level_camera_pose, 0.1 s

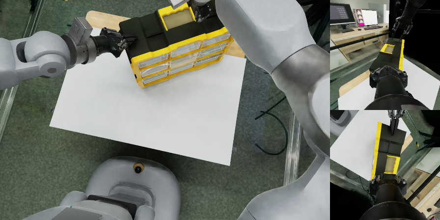R 93 647 427, 2 96 28, -49 -23 84, 45. L -90 694 367, 61 63 48, 62 0 -79, 5. Camera 1014, 1 98 18, 100 -1 0
R523662357502596528451477584045 L477673342561563548562500421005

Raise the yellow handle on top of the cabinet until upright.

R517664362502597526458478588044 L477675341560564547562500421005
